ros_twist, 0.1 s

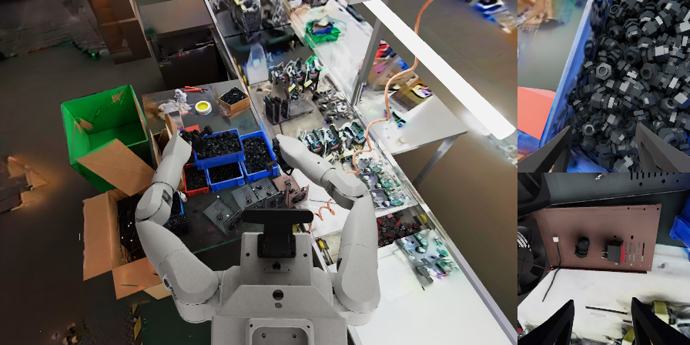R 708 -75 143, -11 -20 -97, 91 38 -18, 49. L 852 374 196, 52 -27 -81, -77 -55 -31, 56. Camera -175 23 1475, 55 3 -84, 3 -100 -2

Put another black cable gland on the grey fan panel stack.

right_twist: {linear: {x: 0.000, y: 0.000, z: 0.000}, angular: {x: 0.00, y: 0.00, z: 0.00}}
right_gripper: {position: 0.050}
left_twist: {linear: {x: 0.007, y: -0.012, z: -0.008}, angular: {x: 0.00, y: 0.00, z: 0.00}}
left_gripper: {position: 0.056}
